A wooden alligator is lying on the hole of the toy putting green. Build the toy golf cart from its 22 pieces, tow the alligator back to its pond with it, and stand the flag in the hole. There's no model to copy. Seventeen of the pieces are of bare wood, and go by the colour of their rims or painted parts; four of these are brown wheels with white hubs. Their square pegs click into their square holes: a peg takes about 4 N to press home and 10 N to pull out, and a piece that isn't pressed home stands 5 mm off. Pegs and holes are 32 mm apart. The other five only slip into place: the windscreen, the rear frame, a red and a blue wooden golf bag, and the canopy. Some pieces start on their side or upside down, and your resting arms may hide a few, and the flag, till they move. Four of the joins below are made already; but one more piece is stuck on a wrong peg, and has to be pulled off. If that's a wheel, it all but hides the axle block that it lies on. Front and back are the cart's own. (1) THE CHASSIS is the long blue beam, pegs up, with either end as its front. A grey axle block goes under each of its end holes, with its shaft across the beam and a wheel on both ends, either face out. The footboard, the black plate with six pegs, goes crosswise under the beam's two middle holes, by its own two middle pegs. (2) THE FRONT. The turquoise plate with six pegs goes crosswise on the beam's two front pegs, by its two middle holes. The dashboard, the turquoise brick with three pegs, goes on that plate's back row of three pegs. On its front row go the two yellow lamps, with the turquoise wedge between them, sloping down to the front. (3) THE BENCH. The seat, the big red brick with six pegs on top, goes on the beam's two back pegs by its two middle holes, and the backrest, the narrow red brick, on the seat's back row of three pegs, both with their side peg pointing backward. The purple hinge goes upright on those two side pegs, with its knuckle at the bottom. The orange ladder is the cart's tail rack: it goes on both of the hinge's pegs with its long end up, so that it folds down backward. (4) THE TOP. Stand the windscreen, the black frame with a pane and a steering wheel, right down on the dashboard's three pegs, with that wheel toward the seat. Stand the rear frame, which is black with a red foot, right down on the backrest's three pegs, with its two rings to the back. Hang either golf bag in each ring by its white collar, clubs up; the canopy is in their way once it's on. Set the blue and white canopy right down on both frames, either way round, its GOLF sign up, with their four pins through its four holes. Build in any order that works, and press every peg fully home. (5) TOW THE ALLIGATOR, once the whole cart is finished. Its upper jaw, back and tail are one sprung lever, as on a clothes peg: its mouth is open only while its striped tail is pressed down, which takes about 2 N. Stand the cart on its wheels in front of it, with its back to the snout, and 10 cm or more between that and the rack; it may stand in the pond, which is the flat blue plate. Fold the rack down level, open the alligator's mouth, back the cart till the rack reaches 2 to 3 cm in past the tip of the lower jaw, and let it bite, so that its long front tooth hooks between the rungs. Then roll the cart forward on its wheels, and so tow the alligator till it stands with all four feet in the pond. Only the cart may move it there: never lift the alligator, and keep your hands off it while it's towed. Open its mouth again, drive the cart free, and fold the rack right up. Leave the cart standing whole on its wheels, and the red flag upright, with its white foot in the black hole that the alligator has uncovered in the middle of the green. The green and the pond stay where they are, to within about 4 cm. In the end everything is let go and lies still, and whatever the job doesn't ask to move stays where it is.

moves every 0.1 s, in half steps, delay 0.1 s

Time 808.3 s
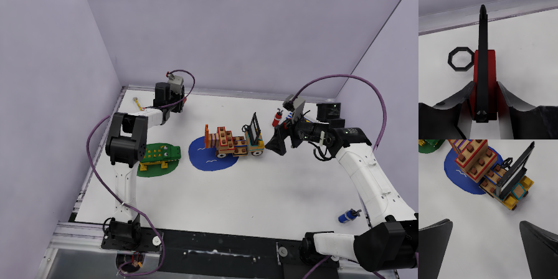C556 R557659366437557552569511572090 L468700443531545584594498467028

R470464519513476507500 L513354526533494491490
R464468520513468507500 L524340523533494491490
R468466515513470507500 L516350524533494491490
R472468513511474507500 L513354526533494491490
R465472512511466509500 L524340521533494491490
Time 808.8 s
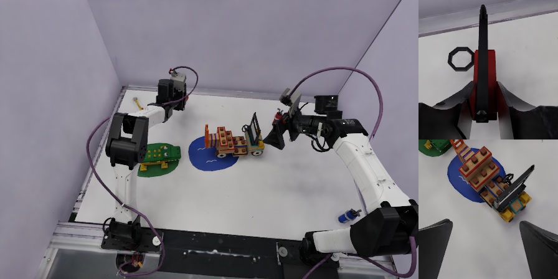C556 R554657371430554548560508579090 L472695442530546584595498468028

R467470507509472509500 L518348522533494491490
R471472507509476509500 L516354524533494491490
R463474508509468509500 L524340517533492489490
R465472504507470509500 L516350520531492489490
R469474505507474509500 L512354521533494489490
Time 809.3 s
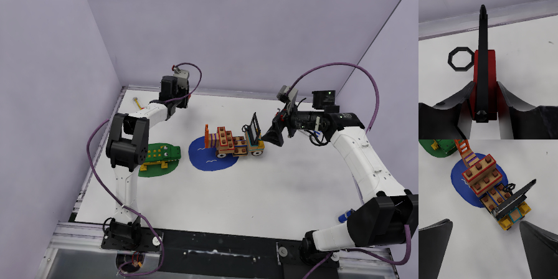C556 R552655375425551542551506586090 L475691441527547584595498470028

R459476506507466509500 L523340514533492489490
R462474500507470509500 L518350516533492489490
R466476500505474509500 L516356518533494489490
R458478502505466509500 L527342513533494489490
R462476498505468509500 L516350516531492489490
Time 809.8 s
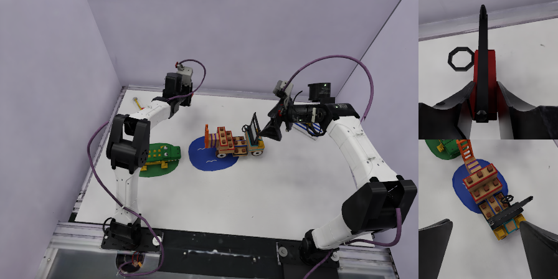C556 R549655377421550535543505590090 L478687439526548584596498471028

R464476498505472509500 L512356519531492489490
R458480498505464511500 L523342510531492489490
R462476494505470511500 L517352512531492489490
R449470509507458513500 L530340503531490489490
R458480496503466510500 L524348504531492487490
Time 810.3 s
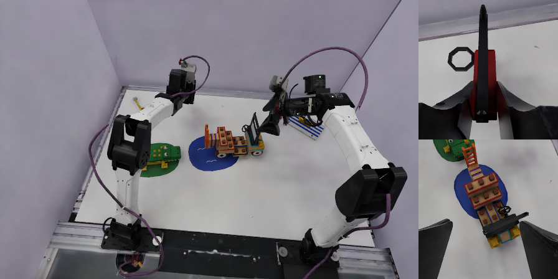C556 R545653382416548527531502595090 L482682438524549584596499473028

R465478490503472510500 L515356510531492487490
R474486477499480510500 L520350504531490487490
R478482476499484510500 L528342497530486487490
R478480480499486510500 L528346499531486487490
R478478482501488510500 L524352502533490487490
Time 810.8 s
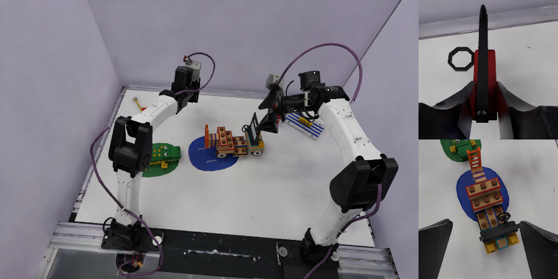C556 R543653382414547520524501597090 L487676435521550584597500476028

R479482486501490510500 L523350496531488487490
R485488490499492508500 L525346489530484487490
R492492495500496504500 L521352494530486487490
R498496500 L530348483530486487490
L537348472530484487490
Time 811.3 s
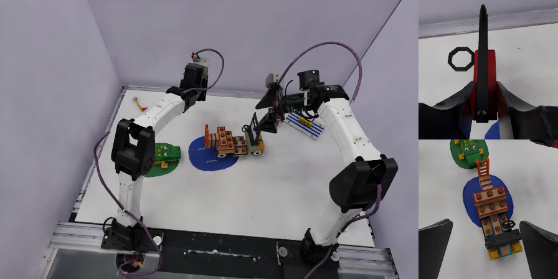C556 R541650381411543516519501598090 L494670430517550585598502479028

R502506502 L522358482530484485490
R502506502 L527358475530482485490
R502504502 L525358468530480485490
L530360459530478485490
L535362449532478485490
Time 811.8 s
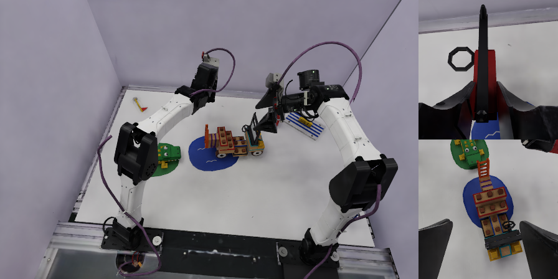C556 R541650381411543516519502598090 L501665423511550586599505484028

L536368441532476485490
L530376441532474485490
L520392440532472485490
L512406441532472485490
L506426438532472485490
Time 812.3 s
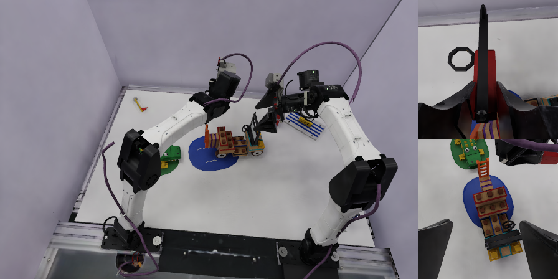C556 R541650381411543516519502598090 L512658408505546589599509490028

L502442438530472485490
L502456442532474483490
L503458448534474479490
L501464454537476478490
L502464460537476476490
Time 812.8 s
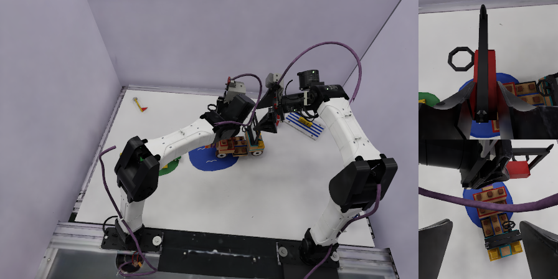C556 R541650381411543516519502598090 L515666393497543590599516496028

L501472470537476474490
L501478476537478472490
L497484488533480471490
L496480496531482471490
L500468504529484469490
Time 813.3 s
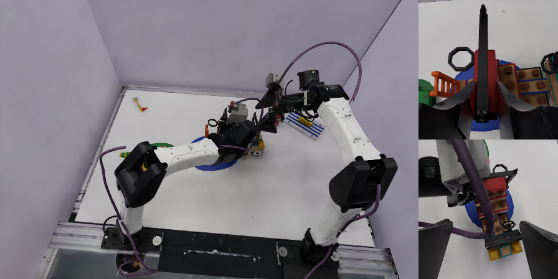C556 R541650381411543516519502598090 L515678384492537592598518501028

L503452510529484469490
L503456512527486473490
L503458514525488474490
L501468512521488476490
L501472512518490480490
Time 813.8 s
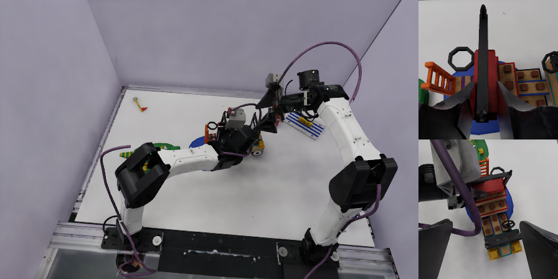C556 R541650381411543516519502598090 L515680384492533594599513504028

L501472512518490480490
L501478512518490482490
L501482510518490482490
L503480512518490484490
L503478512516490484490
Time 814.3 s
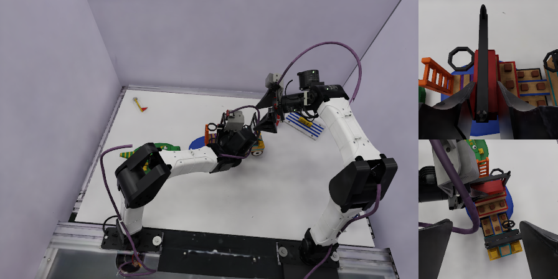C556 R541650381411543516519502598090 L515681384492532595599511505028

L503478512516490486490
L501476510514490485490
L501476510514492485490
L501476510513492487490
L501478510513492487490
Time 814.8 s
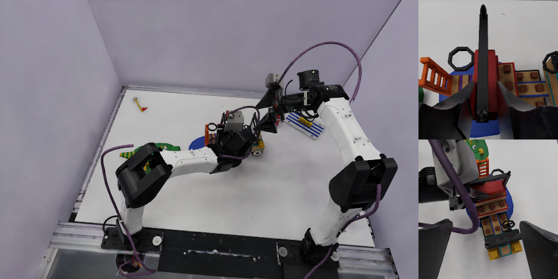C556 R541650381411543516519502598090 L515681384492531595599510505028

L501476510513492487490
L503480508511494489490
L503484506507496491490
L504490502505498494490
L502496500
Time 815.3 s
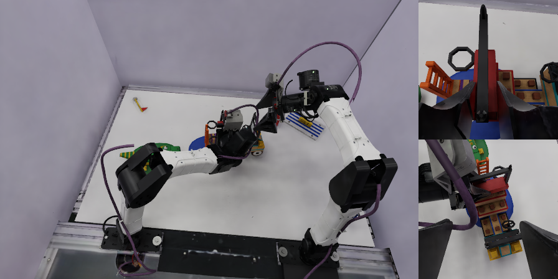C556 R541650381411543516519502598090 L515679386490526596599504510028

hold
hold
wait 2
L502508500494502501490
L502516500492502501490
L504520500488504501490
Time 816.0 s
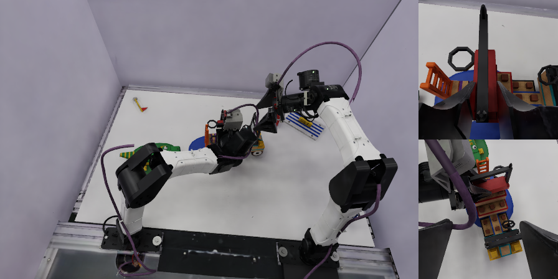C556 R541650381411543516519502598090 L515679385489525596599503510028

L504516502490504501490
L506510503492504501490
L506504503494504501490
L506500505
L506498505
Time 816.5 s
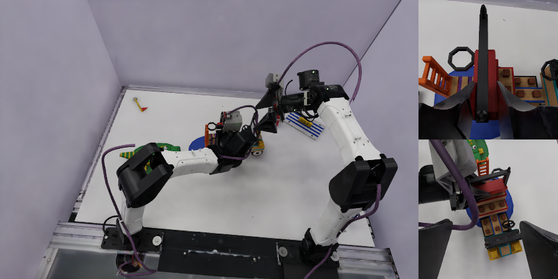C556 R541650381411543516519502598090 L515681385490528595599504510028

L506498505
L508496505
L508494505
L504496502
hold
